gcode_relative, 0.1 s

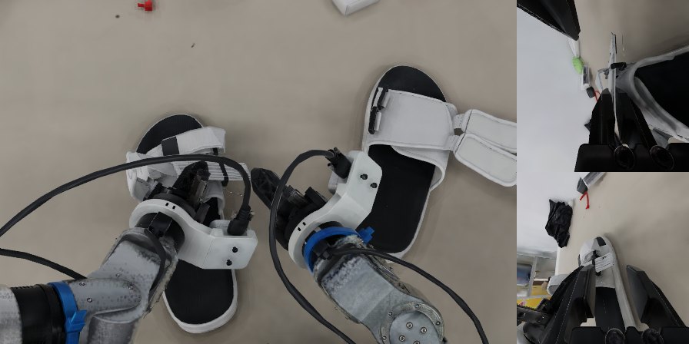R 355 -5 83, 81 40 -43, -13 -59 -79, 35. L 379 67 77, 82 -33 -46, -35 34 -87, 2. Camera 83 28 661, 45 -4 -89, -8 -100 0

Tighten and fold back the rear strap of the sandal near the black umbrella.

T1 G91 G1 X0.0 Y0.6 Z0.3 A0.0 B0.0 C0.0 S34.9
T2 G91 G1 X0.0 Y0.0 Z0.0 A0.0 B0.0 C0.0 S0.5
